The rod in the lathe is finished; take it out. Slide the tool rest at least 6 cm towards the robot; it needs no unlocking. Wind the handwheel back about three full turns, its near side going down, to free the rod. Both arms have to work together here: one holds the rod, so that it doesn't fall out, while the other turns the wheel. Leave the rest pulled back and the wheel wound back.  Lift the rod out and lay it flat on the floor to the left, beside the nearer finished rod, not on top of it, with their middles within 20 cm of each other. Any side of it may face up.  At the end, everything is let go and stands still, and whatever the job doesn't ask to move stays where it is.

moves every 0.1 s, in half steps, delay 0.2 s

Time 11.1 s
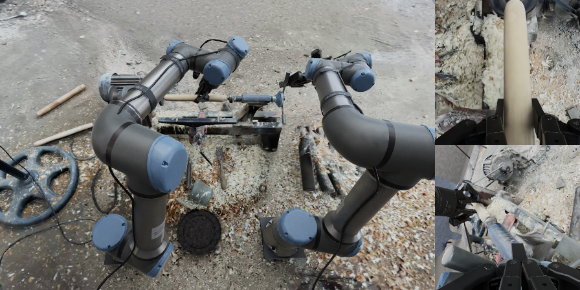C560 R566689429409542502540584537000 L479706426450586501503500600030

R499564406
R501586427
R502610472
R502614500
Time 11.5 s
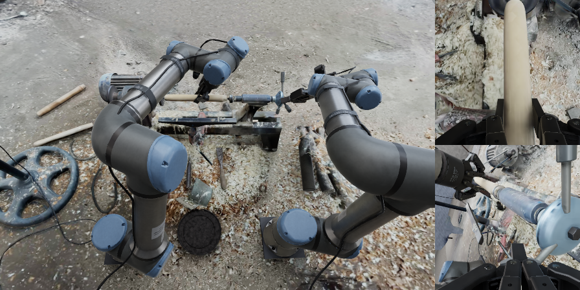C560 R566697412409542502540584538000 L479706426450586501503500600030

R502602549
R503586576
R502544607
R503514615
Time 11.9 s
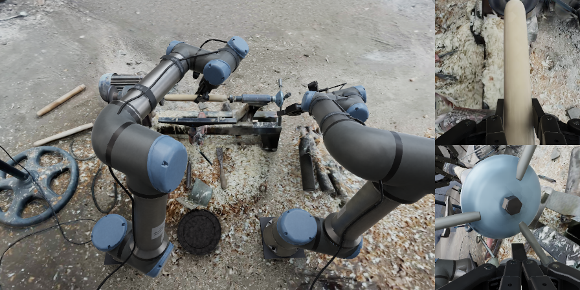C560 R567716417410543502540583538000 L479706426450586501503500600030

R500462608
R499434594
R497400554
R496390528
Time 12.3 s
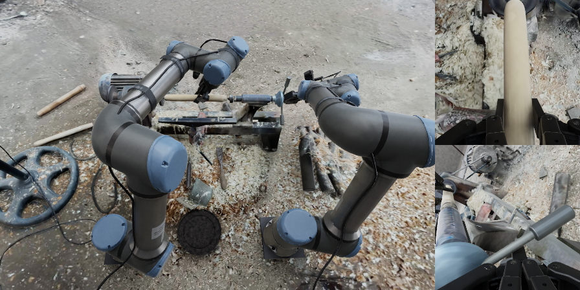C560 R567712436410543502540583538000 L479706426450586501503500600030

R497388475
R494392448
R495428407
R496456393
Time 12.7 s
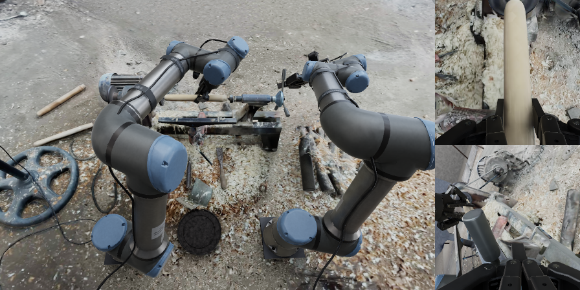C560 R567693436409542502540584537000 L479706426450586501503500600030

R498508383
R498534391
R499562418
R501562447
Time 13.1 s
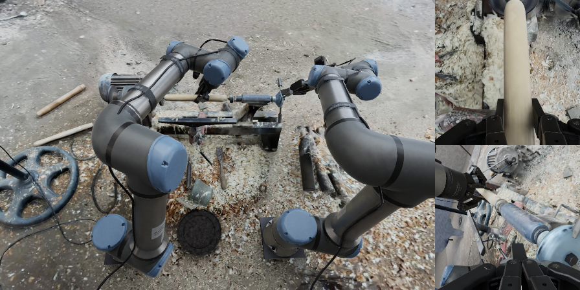C560 R566691416409542502540584537000 L479706426450586501503500600030

R501550476
R501534486
R501516496
R500508498
